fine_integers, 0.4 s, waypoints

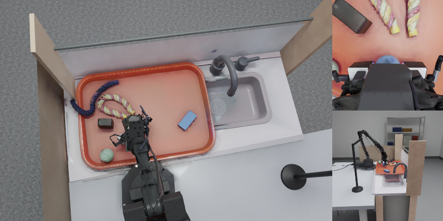R 171 42 100, 15 10 -98, 57 -82 0, 36. Camera 0 1 947, 26 -7 -96, -7 -100 5
17075,4246,9958,-29328,-9218,-2674,3621

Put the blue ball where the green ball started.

16949,3918,16407,-29422,-9315,-2977,0
